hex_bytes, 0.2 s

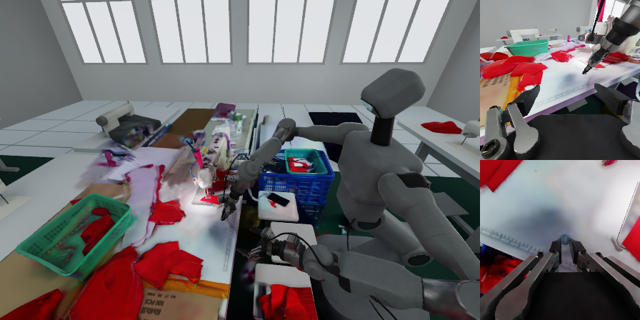R -96 782 700, -41 90 -12, -27 1 96, 18. L 4 705 519, -81 32 49, 52 0 86, 100. Camera 815, -1 53 85, 100 1 0

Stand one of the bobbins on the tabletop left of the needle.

7EE7B085A8067FB7FDF7C800800800800800800000
